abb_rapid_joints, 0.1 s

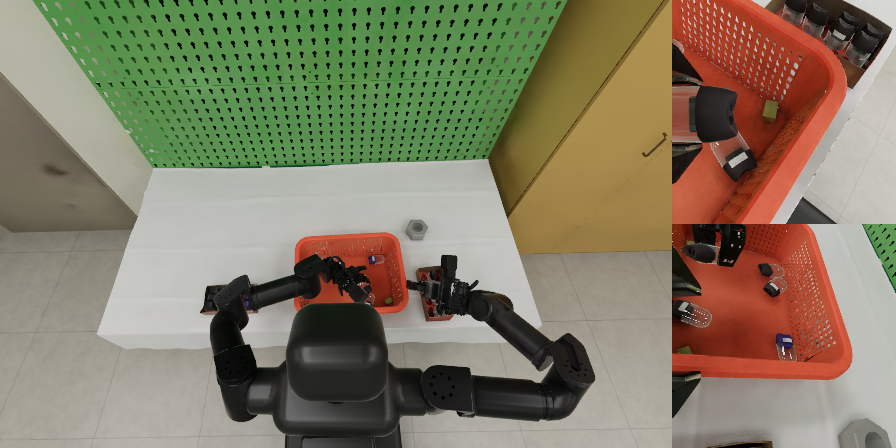R joints -87 -94 111 -125 -116 26 -9, 387 -273 212, 49 50 -71, 16 -86 -49, 54. L joints -55 28 -81 -101 -16 14 -56, 408 -87 141, 7 -52 -85, -60 66 -45, 40. Camera -89 -21 1403, 53 3 -85, 1 -100 -2
T_ROB_R: MoveAbsJ [-87.0,-93.9,111.3,-124.6,-115.8,25.9,-9.1], vmax, fine, tool0;
T_ROB_R: g_MoveTo 54.2;
T_ROB_L: MoveAbsJ [-54.7,28.1,-80.7,-101.2,-16.1,14.1,-56.4], vmax, fine, tool0;
T_ROB_L: g_MoveTo 40.4;

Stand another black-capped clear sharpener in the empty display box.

T_ROB_R: MoveAbsJ [-84.3,-98.6,115.5,-130.9,-110.1,15.8,-3.3], vmax, fine, tool0;
T_ROB_R: g_MoveTo 54.6;
T_ROB_L: MoveAbsJ [-49.3,25.7,-76.3,-103.4,-16.3,21.0,-52.5], vmax, fine, tool0;
T_ROB_L: g_MoveTo 0.0;
